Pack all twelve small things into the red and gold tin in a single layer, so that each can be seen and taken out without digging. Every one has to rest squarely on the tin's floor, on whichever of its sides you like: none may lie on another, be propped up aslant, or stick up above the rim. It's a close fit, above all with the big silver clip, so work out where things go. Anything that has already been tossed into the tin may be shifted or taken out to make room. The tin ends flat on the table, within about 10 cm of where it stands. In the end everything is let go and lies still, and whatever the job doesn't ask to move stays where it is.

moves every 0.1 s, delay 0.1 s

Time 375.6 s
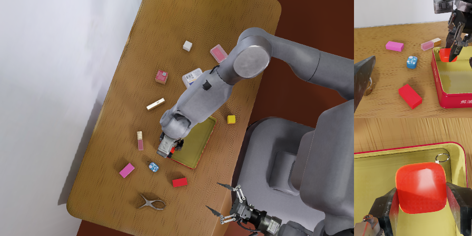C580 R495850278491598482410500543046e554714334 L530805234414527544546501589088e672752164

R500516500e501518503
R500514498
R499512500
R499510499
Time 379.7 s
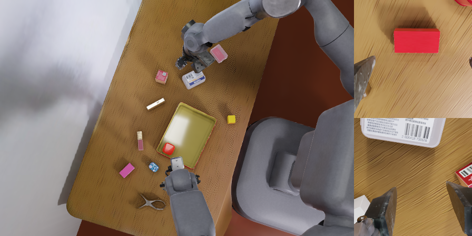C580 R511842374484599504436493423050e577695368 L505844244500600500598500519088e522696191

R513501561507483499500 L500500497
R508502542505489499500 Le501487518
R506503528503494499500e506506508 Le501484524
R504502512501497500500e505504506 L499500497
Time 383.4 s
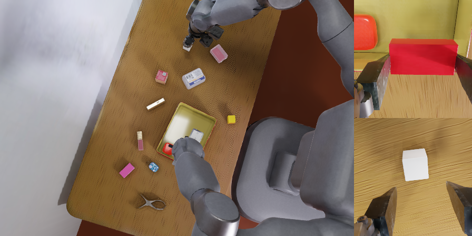C580 R515843393483598508452499412050e580696372 L511844268499600499590500457059e522692219

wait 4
L499501498
L499502495
L499506496e496510489
L500510497e495515489
L502514501
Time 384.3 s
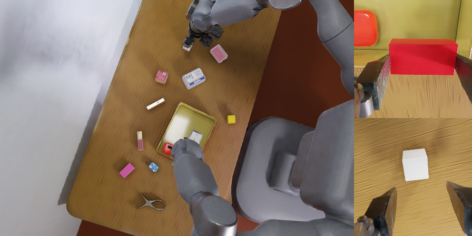C580 R515843393483598508452499412050e580696372 L510846267499600499590500457059e521695217

L501516502
L500517501
L500517500e496519496
L500516499e496518494
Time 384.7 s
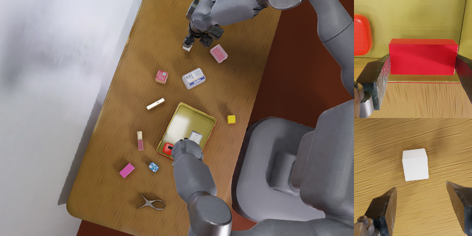C580 R515843393483598508452499412050e580696372 L510852267499600499590501457059e520701217

L501514500
L500511502
L499510501
L500509501
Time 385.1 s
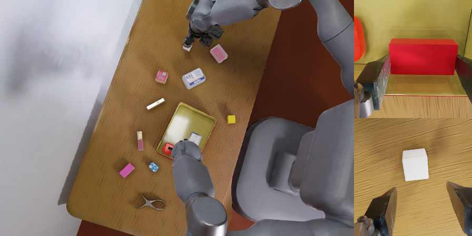C580 R515843393483598508452499412050e580696372 L510857267499600499590500457059e519706216

L500508500
L501505497e499507493
L502503494e499505490
L504502496
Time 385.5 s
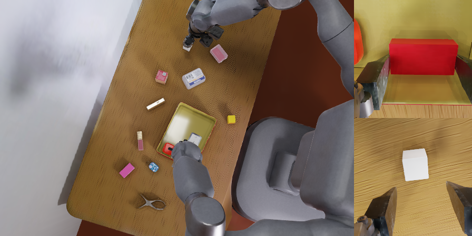C580 R515843393483598508452499412050e580696372 L510859266499600499590501457059e518708215

L504501500
hold
hold
hold
R500504501 L501500500500500499514
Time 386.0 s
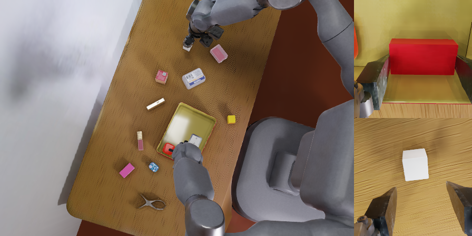C580 R515843393483598508452499412050e580697372 L511860266499600499590501457059e518709214

R500509502
R500517503
R500523502 L500500501501500500495
R500524501 L500496500501500500492
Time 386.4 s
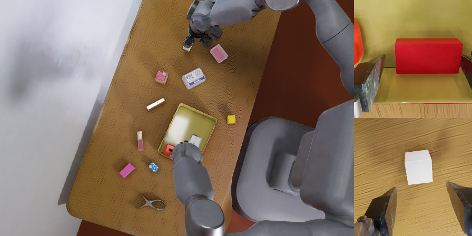C580 R515848394483598508452499412050e579700372 L511860266500600499590500457070e518708214

R500523499 L500491500500500500493
R499517499500499500493 L499483501
R499514498500499500493 L499479501
R498508499500500500474 L500475500
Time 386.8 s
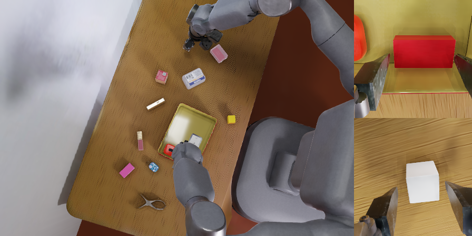C580 R516855394483598508452499412045e577706372 L511854266500600499590500457063e519704213

R499504499500500500477 L500474500
R498501499500500500484 L499478501
R498500499500500500493 L498484501500501501500
R499496498500500500493 L490488498501510501516
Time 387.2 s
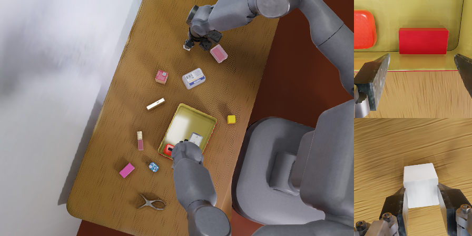C580 R516856394483598508452499412030e577706372 L511846266499600499590500457063e520698211

R499491498500500500493 L481490497501518501516
R498478496 L463493492501528503511
R498469495 L452495492502538505500e500498494
R494467481 L442496488501543506500e499504489
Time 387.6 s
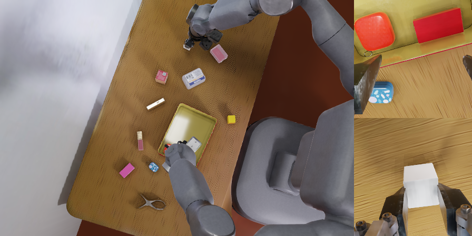C580 R515849393483598508452499412030e578701371 L499843264496600503563505423078e521695212

R493470468 L441498489501546506500
R489477448500498500490 L439499489500547507500
R485482436 L438500487499547507500e496516493
R484489428 L438501488499546508500e495522490
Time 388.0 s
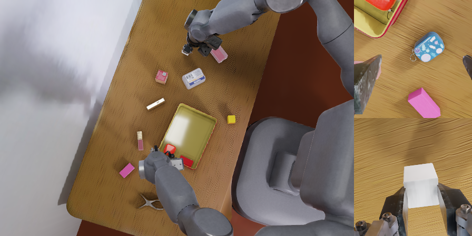C580 R512840376483598509452500412030e577692367 L477843260492599508495507400078e520698210

R485493428499497500490 L438502490500545508500
R486496427499497500490e484500480 L447502492499540508500
R486498428e483505480 L452503490498535508500
R487500425 L468504492498522505500
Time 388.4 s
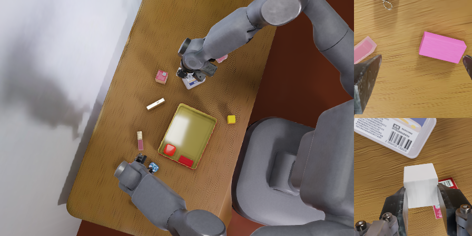C580 R506837350483598509453500412030e570691358 L456844256488598514437503422078e519705210

R487502425499497499490 L479503494499512503500
R487502426500497499490e481517478 L490501498500506502500
R486503428e482523481 L495500498
R486504425
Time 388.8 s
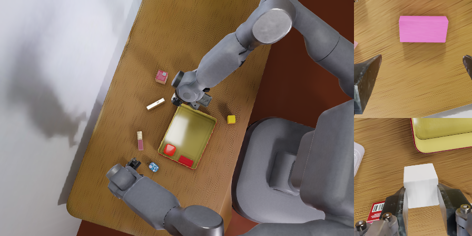C580 R501838322484598509454501411030e563696348 L450845255486598515429501429078e518708212

R486504425498498500490
R487503436e485527478
R489503446e489531485
R494505460 Le500498506
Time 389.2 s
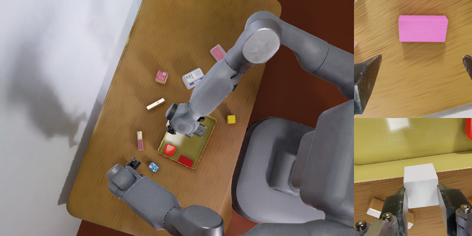C580 R496839298484598508456500410030e557704340 L450845255486598515429501429078e518708212

R496504472 Le500498507
R498502489e499514501
R499501495e500511505
R501502497
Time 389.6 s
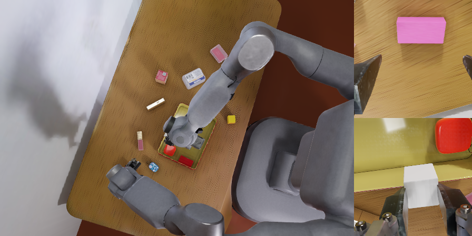C580 R495840291483598507456499410030e555709338 L450845254486598514429500429078e518708213

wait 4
R501501499500499500490
R503502498
R503506498e502516509
R503510498e503523511
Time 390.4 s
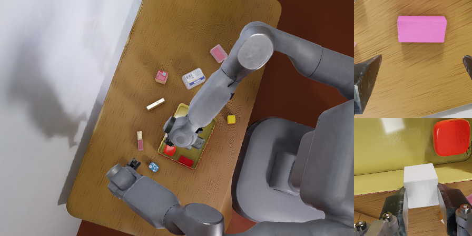C580 R495840291483598508457500410030e556712339 L450845254486598514429500429078e518708213

R504516497
R502517498
R501517499
R501517499e502522502
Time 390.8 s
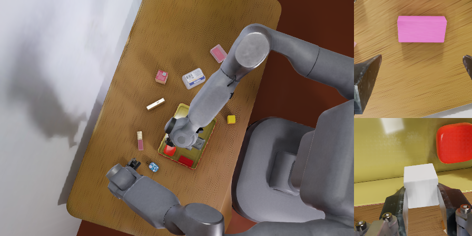C580 R496846291483598507456499410030e556719341 L450845254486598515429500429078e518708213

R501516499e502523504
R503515497
R501512498
R500511499
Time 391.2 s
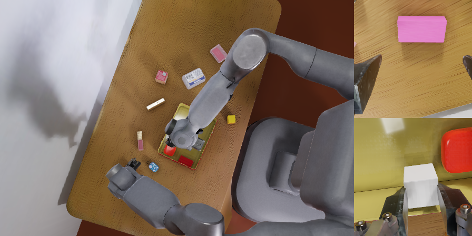C580 R496852291483598507456499410030e556725341 L450845254486598515429500429078e518708213

R501510498
R501509499
R497505497e501511499
R493503496e500511497
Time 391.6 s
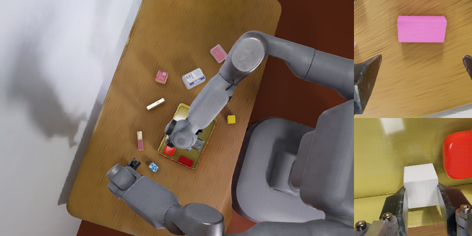C580 R495855291483598508457500410030e556728340 L450845254486598515429500429078e518708213

R496502495
R498501498
hold
R500500498
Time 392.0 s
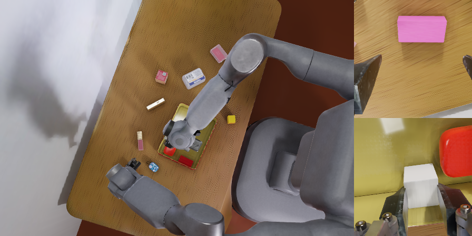C580 R494855290483598507456499410030e557730340 L450845254486598515429500429078e518708213

R500500498
R500499498
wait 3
R500500499500499500514 L500506500
R500500499500499500510 L499511500
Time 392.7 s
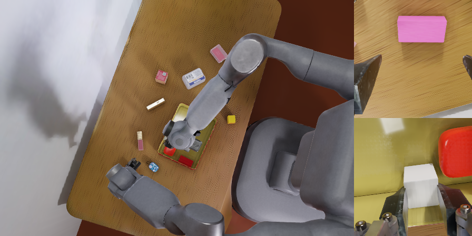C580 R494855290483598507457499410031e556730340 L450845255486598515429500429078e518709214

R500500499500500500507 L500522499
L499528498499499500500
R500495500 L500531498
R500491501 L499529499
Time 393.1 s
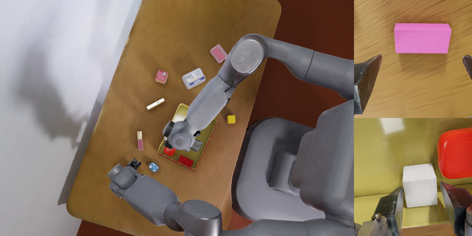C580 R495855290484598507457500410039e556729340 L450855254486598514430500429078e518716216

R499483500 L499521500500500500495
R499479501 L499514500500500500495
R497471507500495504500 L498507500500500500475
R497465514501490506500e511478528 L499504499500500500477
